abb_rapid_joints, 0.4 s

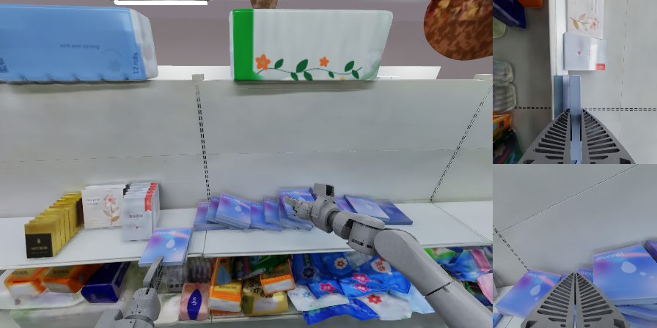R joints -72 -34 -8 -114 61 -32 -12, 526 -149 162, 86 37 -35, 23 -90 -38, 0. L joints 106 30 15 -100 -120 -20 -33, 337 303 47, 100 4 -4, 4 1 100, 16. Base. Camera -109 25 649, 89 -2 -46, -2 -100 0
T_ROB_R: MoveAbsJ [-72.3,-33.9,-7.7,-113.9,61.4,-32.2,-11.9], vmax, fine, tool0;
T_ROB_R: g_MoveTo 0.0;
T_ROB_L: MoveAbsJ [105.9,29.8,15.4,-100.5,-119.8,-20.2,-32.7], vmax, fine, tool0;
T_ROB_L: g_MoveTo 16.0;
Set_base [0.0,0.0,0.0];

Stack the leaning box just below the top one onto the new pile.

T_ROB_L: MoveAbsJ [105.1,29.7,15.4,-98.7,-120.2,-19.4,-33.4], vmax, fine, tool0;
T_ROB_L: g_MoveTo 0.0;
